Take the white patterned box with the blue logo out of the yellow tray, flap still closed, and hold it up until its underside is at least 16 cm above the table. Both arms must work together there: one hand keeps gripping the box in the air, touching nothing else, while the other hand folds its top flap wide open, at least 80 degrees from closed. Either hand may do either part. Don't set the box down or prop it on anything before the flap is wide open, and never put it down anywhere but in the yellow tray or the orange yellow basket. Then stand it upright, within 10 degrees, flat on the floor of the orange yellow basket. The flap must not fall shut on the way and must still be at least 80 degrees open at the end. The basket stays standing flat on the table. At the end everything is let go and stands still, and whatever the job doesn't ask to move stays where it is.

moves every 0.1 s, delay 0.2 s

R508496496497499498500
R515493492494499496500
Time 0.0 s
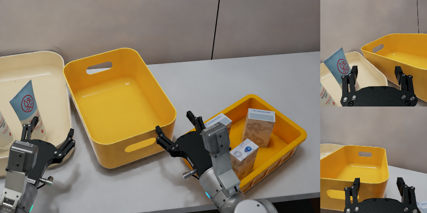C546 R507658393451491587587493549072e575671262 L443656388523489597594527480072e410668248

R533486483488498491500
R545483475481496488500
R554484472481495486500
R556493471481495485500
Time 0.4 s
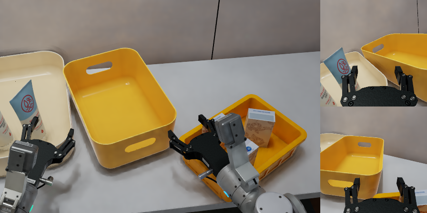C546 R519655386448515584585495553072e585666260 L443656388523489597594527480072e410668248

R558502472479496484500
R558504473479496484500
R553504477482496486500
R547506480484497488500
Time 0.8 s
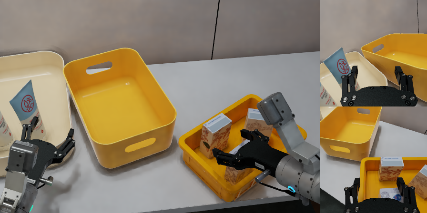C546 R541656373448551568579498562072e603653258 L443656388523489597594527480072e410668248

R533506486488499491500
R521503492493500494500e519468499
R509502496497499498500e512479498
R506503500
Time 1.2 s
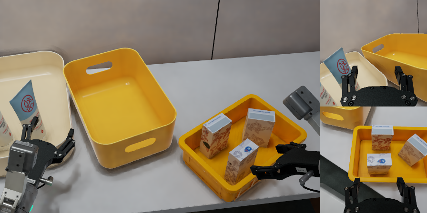C546 R553658366453568556577501564072e613640259 L443656388523489597594527480072e410668248

R502501500
hold
hold
hold
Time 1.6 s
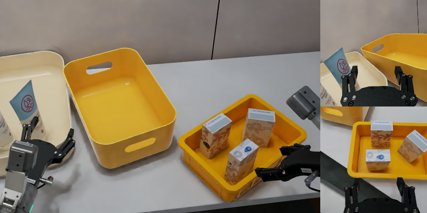C546 R555658365453569555576500565072e615636258 L443656388523489597594527480072e410668248

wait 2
R497505503
R494509507
R489515511
R486519515e503491516
R486519514e503488517
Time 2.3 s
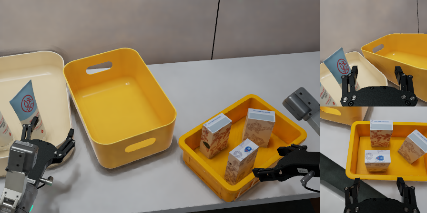C546 R553662368454569555576500564072e615635261 L443656388523489597594527480072e410668248

R489519513
R489516512
R489513511
R490512510
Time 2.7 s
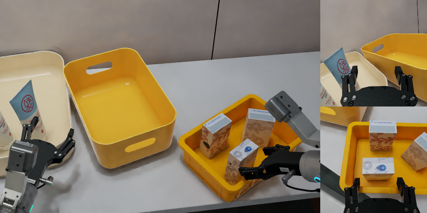C546 R548670374453569555576500565072e615634266 L443656388523489597594527480072e410668248

R490510509e497500512
R493507507e499497509
R497504504
R498501502
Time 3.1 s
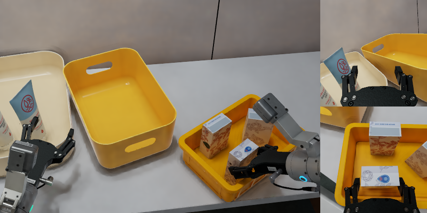C546 R545674377453569555576500565072e614635270 L443656388523489597594527480072e410668248

hold
hold
hold
hold
